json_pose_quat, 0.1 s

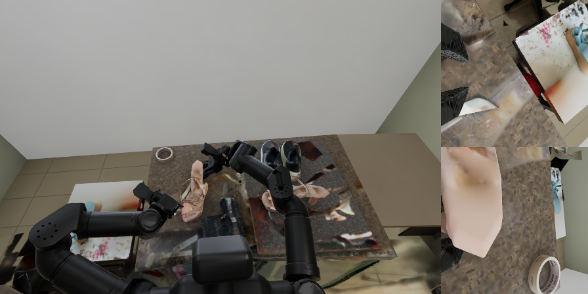R 612 99 26, 8 71 -70, 99 -10 0, 34. L 358 262 62, 20 32 -93, 85 -53 0, 37. Camera -79 -5 1009, 66 -2 -75, -5 -100 -1
{"right": {"position": [0.612, 0.099, 0.026], "rotation": [0.256, -0.685, -0.619, -0.287], "gripper": 0.034}, "left": {"position": [0.358, 0.262, 0.062], "rotation": [0.095, -0.858, -0.476, -0.168], "gripper": 0.037}}

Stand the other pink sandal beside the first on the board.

{"right": {"position": [0.611, 0.098, 0.044], "rotation": [0.255, -0.687, -0.618, -0.285], "gripper": 0.000}, "left": {"gripper": 0.038}}
